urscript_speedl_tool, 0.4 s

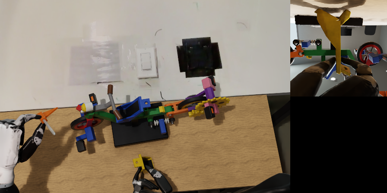R -7 1039 177, -29 16 94, -96 3 -29, 8, tips 14 93 167, 13 121 186, 6 91 124, -8 97 116, -31 110 118. L -243 814 249, 69 23 69, -29 -78 55, 13, tips -11 101 161, -12 141 168, -3 110 116, 11 112 111, 35 114 109. Camera 1118, 0 94 35, 100 0 0

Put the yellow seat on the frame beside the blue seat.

speedl(in_tool([-0.061, -0.009, -0.007, 0.00, 0.00, -0.01]), a=5) # right
rq_move(255) # right
set_thumb([0.000, 0.000, 0.000]) # right
set_index([0.000, 0.000, 0.000]) # right
set_middle([0.000, 0.000, 0.000]) # right
set_ring([0.000, 0.000, 0.000]) # right
set_little([0.000, 0.000, 0.000]) # right
speedl(in_tool([0.000, 0.000, 0.000, 0.00, 0.00, 0.00]), a=5) # left
rq_move(255) # left
set_thumb([0.000, 0.000, 0.000]) # left
set_index([0.000, 0.000, 0.000]) # left
set_middle([0.000, 0.000, 0.000]) # left
set_ring([0.000, 0.000, 0.000]) # left
set_little([0.000, 0.000, 0.000]) # left
